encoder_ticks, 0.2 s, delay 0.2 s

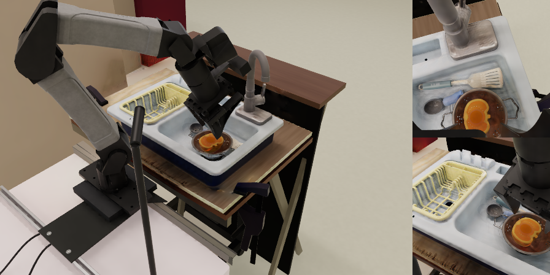R joints -32 66 50 -47 -8 -14, 210 -115 107, 46 -12 -88, -26 -96 0, 60. Camera -359 -616 653, 59 53 -60, 67 -75 0
1689,2799,2620,1516,1960,1883,60

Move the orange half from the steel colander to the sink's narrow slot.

1699,2818,2564,1591,1960,1882,60
